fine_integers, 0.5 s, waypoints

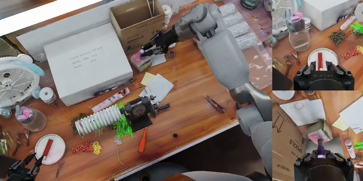R 566 -167 101, 22 67 -71, -95 31 -1, 21. L 350 348 68, 54 -45 -71, -64 -77 0, 30. Camera 118 60 1018, 32 -14 -94, -40 -92 0
56551,-16696,10056,-14421,19748,5854,2050,34956,34768,6766,25270,-9182,10371,2997

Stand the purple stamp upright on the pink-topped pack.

56569,-16463,8938,-14449,19754,5861,0,34965,34750,6763,25266,-9187,10364,3042
